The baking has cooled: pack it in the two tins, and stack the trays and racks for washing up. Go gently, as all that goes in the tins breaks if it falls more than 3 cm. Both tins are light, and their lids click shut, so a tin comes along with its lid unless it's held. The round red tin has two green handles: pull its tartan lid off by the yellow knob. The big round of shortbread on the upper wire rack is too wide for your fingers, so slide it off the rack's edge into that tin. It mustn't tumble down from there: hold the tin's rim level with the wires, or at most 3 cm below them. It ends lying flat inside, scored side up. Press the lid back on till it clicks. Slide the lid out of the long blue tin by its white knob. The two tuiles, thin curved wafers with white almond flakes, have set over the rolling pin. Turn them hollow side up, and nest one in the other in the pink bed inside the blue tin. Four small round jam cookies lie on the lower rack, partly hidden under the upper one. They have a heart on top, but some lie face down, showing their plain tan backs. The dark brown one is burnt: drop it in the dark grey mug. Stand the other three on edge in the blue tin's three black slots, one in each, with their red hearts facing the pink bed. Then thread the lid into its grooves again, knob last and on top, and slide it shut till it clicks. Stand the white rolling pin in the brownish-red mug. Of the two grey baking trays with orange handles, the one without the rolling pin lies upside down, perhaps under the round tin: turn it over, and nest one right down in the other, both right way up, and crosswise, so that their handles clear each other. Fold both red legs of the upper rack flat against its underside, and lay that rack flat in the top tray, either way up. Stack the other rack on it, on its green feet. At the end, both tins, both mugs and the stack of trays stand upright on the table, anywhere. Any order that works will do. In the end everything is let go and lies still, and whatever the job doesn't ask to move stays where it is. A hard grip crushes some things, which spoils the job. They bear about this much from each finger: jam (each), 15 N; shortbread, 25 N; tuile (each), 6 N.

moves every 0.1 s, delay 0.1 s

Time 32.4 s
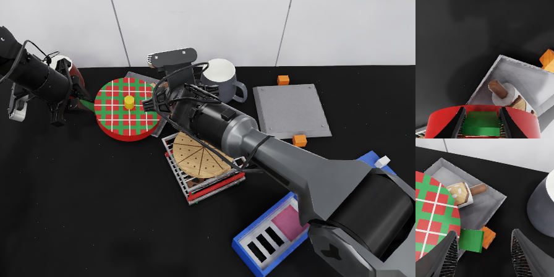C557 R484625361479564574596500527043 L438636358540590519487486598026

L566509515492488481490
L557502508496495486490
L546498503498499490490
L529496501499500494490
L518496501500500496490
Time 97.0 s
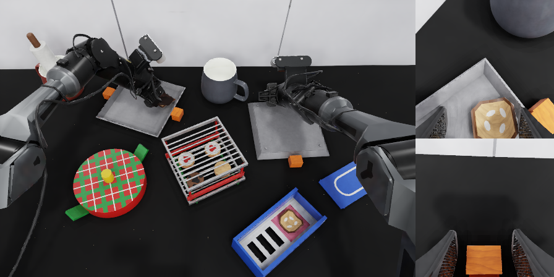C557 R547653387496567574600500506044 L474649382550580532552501415059

L492507508
L493508503
L497508498
L501508492
L504508488
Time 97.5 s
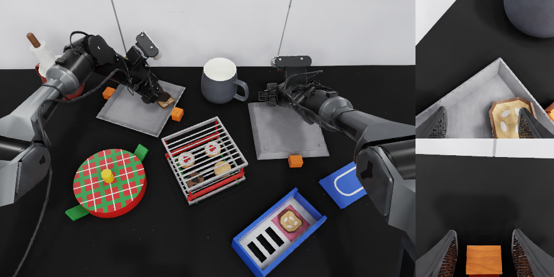C557 R547653387496567574600500506044 L472650384551580531553500415059

L505504492
L506500496
L506498498
L505498498
L505499498
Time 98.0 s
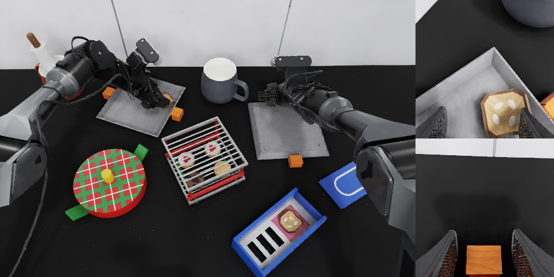C557 R547653387496567574600500506044 L471652382550581531553499415059

L505499498
L504499498
L503499499
hold
hold
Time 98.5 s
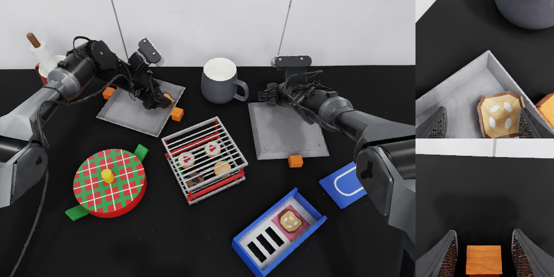C557 R547653387496567574600500506044 L472651382550581530552500414059

hold
hold
L500500500500500499473
L500500500500500499473
L500500500500499500485
hold
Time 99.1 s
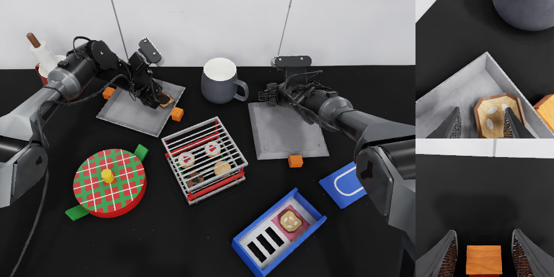C557 R547653387496567574600500506044 L473651382550581530551500414034

hold
hold
hold
L500502501
L502503502
L502503504
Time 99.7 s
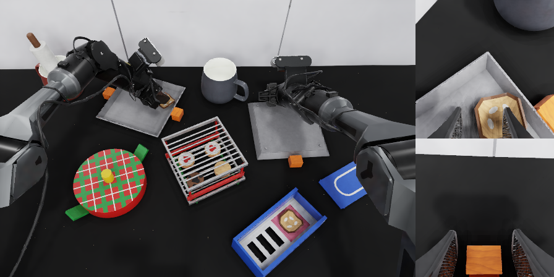C557 R547653387496567574600500506044 L473651382550581531552500415033

L501503505
L497504505
L494505503
L492505503
L489504504
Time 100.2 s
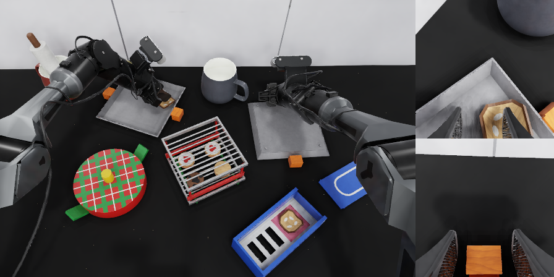C557 R547653387496567574600500506044 L473651383550580532552501415033

L487504504
L486504505
L486504505
L487504504
L490502502
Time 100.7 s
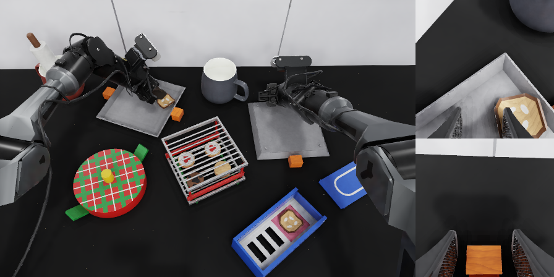C557 R547653387496567574600500506044 L470651385550580532553501415033

L493500500
L496496497
L499493495
L500488494
L501485492
